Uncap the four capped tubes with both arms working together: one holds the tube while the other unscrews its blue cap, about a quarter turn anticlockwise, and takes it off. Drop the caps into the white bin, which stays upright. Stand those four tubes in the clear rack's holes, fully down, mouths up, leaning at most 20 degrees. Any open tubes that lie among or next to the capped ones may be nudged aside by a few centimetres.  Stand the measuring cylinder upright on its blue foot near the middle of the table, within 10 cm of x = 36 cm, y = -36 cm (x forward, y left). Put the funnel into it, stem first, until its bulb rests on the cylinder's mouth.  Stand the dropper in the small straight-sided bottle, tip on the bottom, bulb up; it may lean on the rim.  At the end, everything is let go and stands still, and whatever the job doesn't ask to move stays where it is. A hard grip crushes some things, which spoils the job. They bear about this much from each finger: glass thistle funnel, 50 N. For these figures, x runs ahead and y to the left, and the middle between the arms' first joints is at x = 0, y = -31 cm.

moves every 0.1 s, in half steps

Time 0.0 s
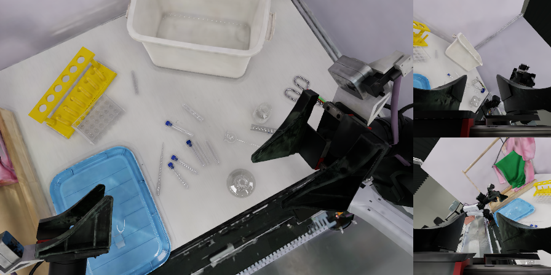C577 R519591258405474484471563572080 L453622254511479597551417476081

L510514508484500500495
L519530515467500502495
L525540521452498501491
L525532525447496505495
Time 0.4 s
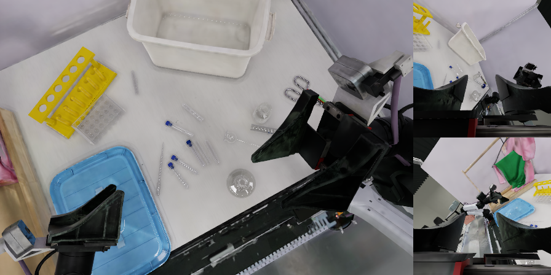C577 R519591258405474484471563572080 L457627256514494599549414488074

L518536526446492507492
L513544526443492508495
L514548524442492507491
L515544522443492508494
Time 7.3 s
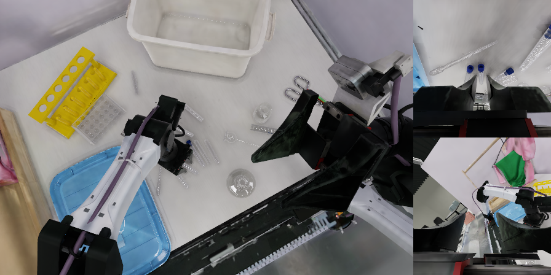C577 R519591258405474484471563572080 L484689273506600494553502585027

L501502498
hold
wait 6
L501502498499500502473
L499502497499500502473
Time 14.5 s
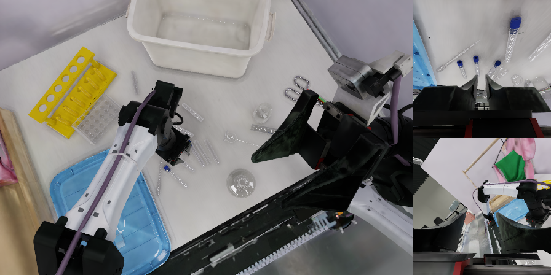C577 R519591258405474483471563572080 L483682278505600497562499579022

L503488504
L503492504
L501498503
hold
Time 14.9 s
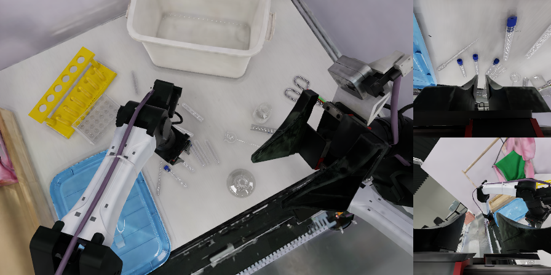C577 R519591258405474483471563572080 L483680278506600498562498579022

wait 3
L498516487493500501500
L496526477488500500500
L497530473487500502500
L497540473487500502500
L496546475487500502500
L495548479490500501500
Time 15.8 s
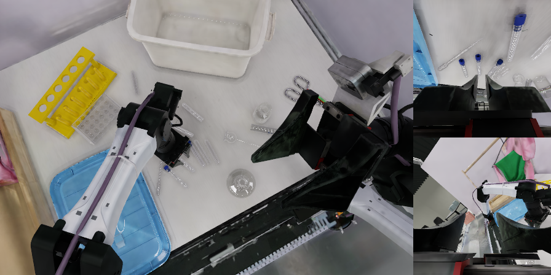C577 R519591258405474483471563572080 L482682277506600496562500579022

L499548486493500501500
L500550488493500501500
L499550490493500501500
L499550490493500501500
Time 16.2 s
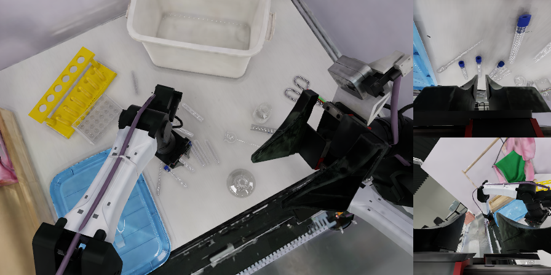C577 R519591258405474483471563572080 L482684276506600496562500579022

L498554487492500502500
L499550486490500501500
L498546487490500501500
L496544486490500501500
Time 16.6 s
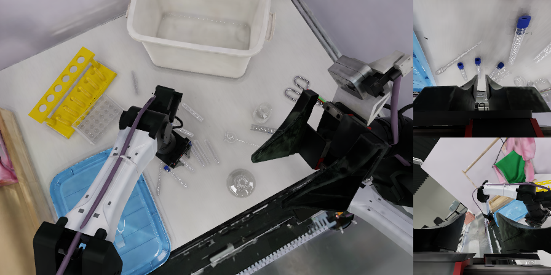C577 R519591258405474483471563572080 L483685277506600497561499579022

L497544485489500503500
L497544485489500503500
L496544482489500503500
L495542484489500503500
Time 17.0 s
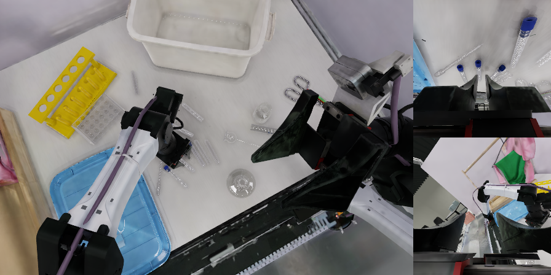C577 R519591258405474483471563572080 L482688276506600495562501579022

L497528489492500502500
L499510497
L498506499
L498506499
L500506500
L500506500
L498504499
L500504500
L500504500
L500504500
L500504500
L500504500
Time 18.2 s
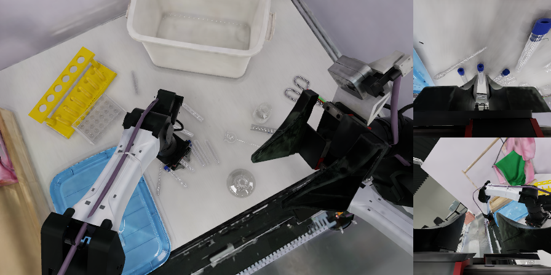C577 R519591258405474483471563572080 L482689275506600493561502579022

L500504500500500500478
L500504500500500500478
L499504497497500501486
L496504495497500501491
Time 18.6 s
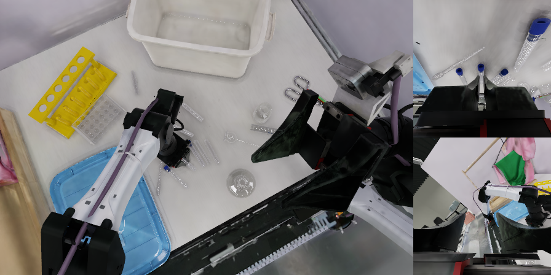C577 R519591258405474483471563572080 L483689276507600494561501579010

L496504495497500501491
L496504495499500502491
L498476495
L498446495
L496418495505504503491
L496390498513508505491
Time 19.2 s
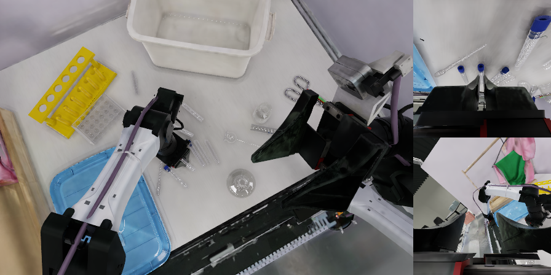C577 R519591258405474483471563572080 L483688275506599492561503579010

L496374503522512505491
L494370506535520508491
L494370511547526510491
L491384513555532512491
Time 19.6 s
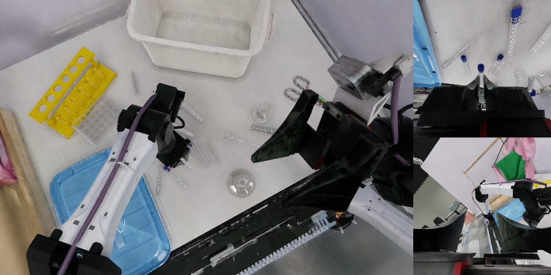C577 R519591258405474483471563572080 L483679275503600498565499576010

L486408513559534514491
L482430515559534514491
L484438525563534514491
L485438535566534513491
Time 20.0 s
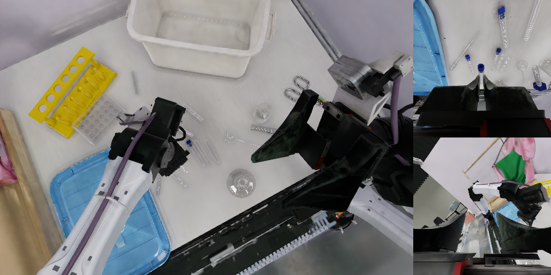C577 R519591258405474483471563572080 L480673273498598519577490563010

L488432542568534513491
L491430545571534512491
L491430545571534512491
R485526510511506497491 L491430545569532511491
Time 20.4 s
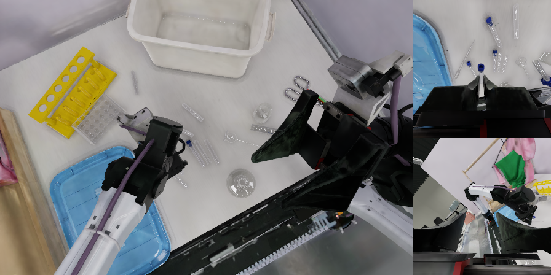C577 R519591258405474483471562572079 L478672274497592539586482547010

R472550521520514493491 L494428547568530510491
R464564528524518490493 L498428549562526507491
R454582541527524488490 L499428547561524509491
R452590549531528485490 L499428543560524508491
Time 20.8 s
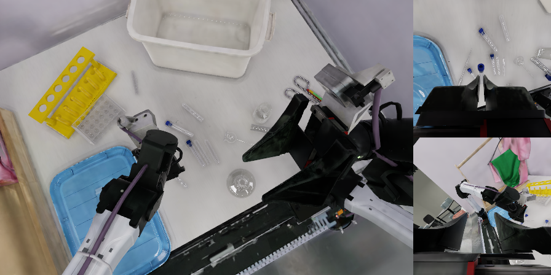C577 R515598260403479485476556579067 L477671276500583555592479532010

R455584548533528486493 L498428540558522507491
R455584548535528487490 L499424538559524505491
R455584548538530489491 L499420543561524506491
R459578546537528491493 L500422541559522505491
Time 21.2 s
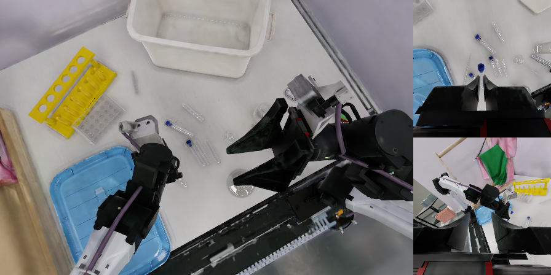C577 R508611265401488492488546588055 L476671276504575567596479519010

R458578548538528489491 L500420541561522506491
R459570550542530491491 L500418541562524504491
R463560546541526495493 L501416539560522503491
R461560545543526496490 L503412540563524503491
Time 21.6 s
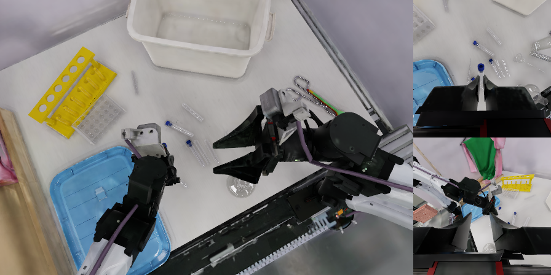C577 R503623269400497500499536593046 L476671277507566575598481507010

R462556548545528497490 L500408541564524501491
R464546544544526499493 L499410538561522502491
R460538544545524502491 L500408537561522502491
R453534547544524504492 L502404538561524502491
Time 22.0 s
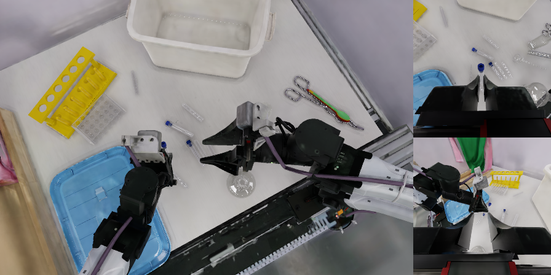C577 R496638275401506510511519598032 L475671279514553584599484494010

R448534544541522504494 L501404535562524500491
R463514534533518507500 L500404532556518499491
R463494530527512513500 L504404530553518499491
R461476524522510519500 L506406526548516499491
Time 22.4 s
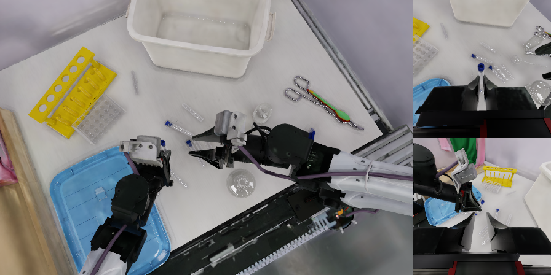C577 R490647279402510518518507598029 L474669280520542588598487484010

R457478520517506519500 L503414524547514498491
R458480514513504514500 L500420521542512498491
R464466512513502518500 L501424519539512499491
R466454511512502520500 L502428517537510500491
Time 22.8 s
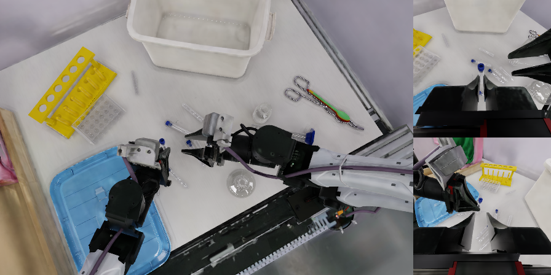C577 R485652281403511519520505598029 L474666281524535591597489478010

R467448509512502520500 L502432517534510500491
R467446509512500520500 L501438514530508499491
R467444507512500520500 L499442513530508500491
R473448508511500517500 L497442514540514502491
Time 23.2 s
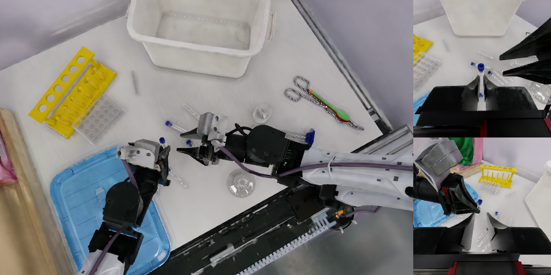C577 R483653282402510520520504598029 L474665282527530591596491475010

R479448505511500517500 L494440515552522506491
R484446505511500517500 L496438516548520504491
R485446503509500516500 L500428516542516503491
R485450503509500516500 L509414516539510499491
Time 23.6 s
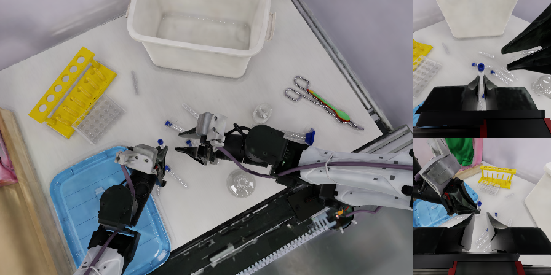C577 R482652282402509520520503598029 L473667283532524592595495468010

R485450503507500516500 L508416514535508499491
R487454502508500514500 L505426512530504499491
R492470502506500510500 L504434509526504498491
R497486501 L501440507523502499491
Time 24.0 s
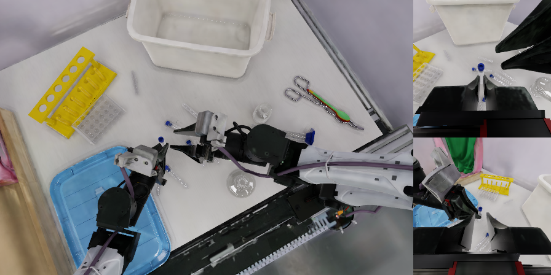C577 R480646282402502520520501598029 L474663284534518592594497466010

L500448504519502499491
L498462504514500499491
R503504499 L497482501507500499491
R503504499
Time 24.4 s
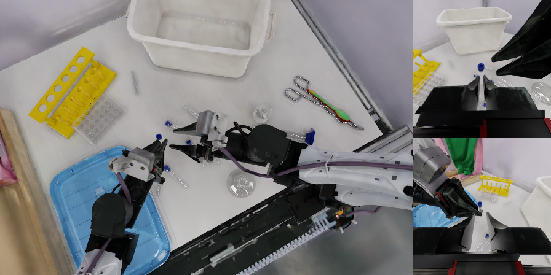C577 R480646283402501520520501598029 L474656284535509593594500465010

R501506498 L498512499
R501506498 L498514499
R503504499 L498512499
R503504499 L499512497
R503504499 L501512498
R503506499 L500510500
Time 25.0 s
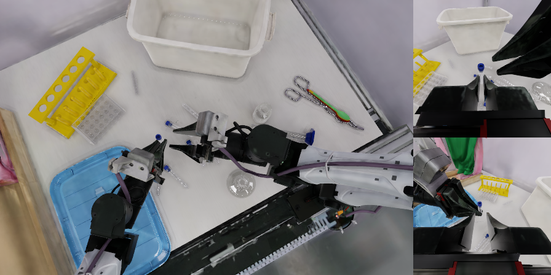C577 R480646283402501520520501598029 L474656284535509593594500465010

R503506499 L500508500
R503504499 L500508500
R503504499 L500508500
R488502500 L500508500
R474500502 L500508500
R463496505 L500506500
R458494506
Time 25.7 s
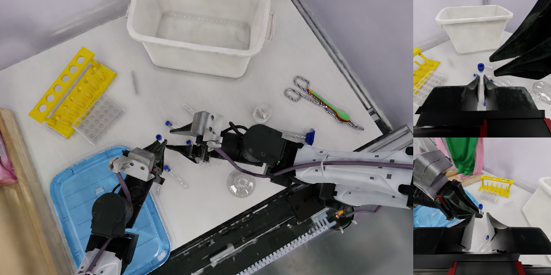C577 R477646282402501520520501598029 L474657284535510593594500465010

R462494507
R475496504
R477498504
R477498505
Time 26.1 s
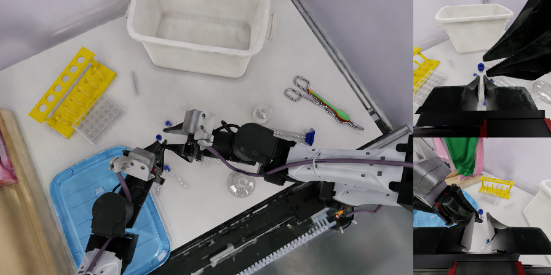C577 R474645283402501520520501598029 L474657284535510593594500465010

R474496506
R472496505
R475498504
R480500503
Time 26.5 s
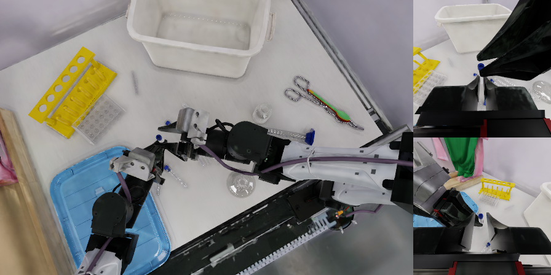C577 R472644283402501520520501598029 L474658284535511593594500465010

R485502503
R489502503
R490502501
R490502501
R490502501
R492500502
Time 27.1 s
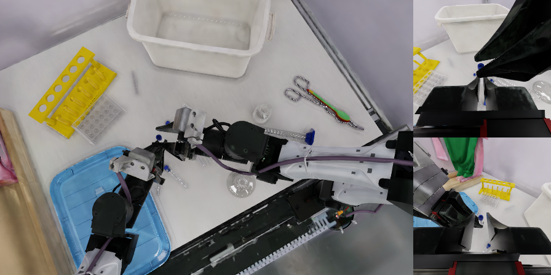C577 R470644284402501520520501598029 L474658284535511593594500465010

R495502502
hold
hold
hold
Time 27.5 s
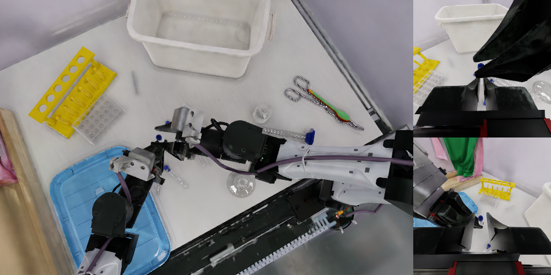C577 R470645284402502520520501598029 L474658284535511593594500465010

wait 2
R500504500
R497510501
R497512501
R497506501
R500496500
